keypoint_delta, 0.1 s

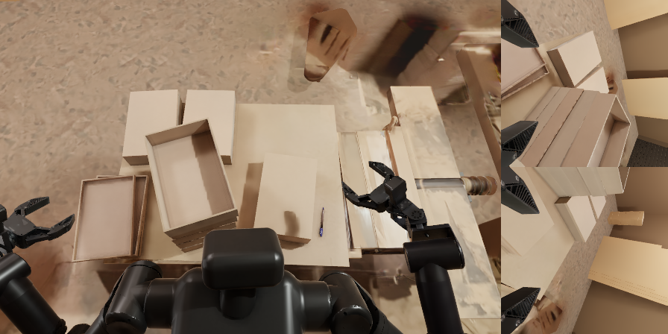R 322 926 395, -46 41 79, 81 -17 56, 103. L -576 914 277, 43 57 70, 86 -2 -51, 103. Camera 1341, -1 91 41, 100 1 0

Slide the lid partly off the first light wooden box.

R456496526489491489485505498
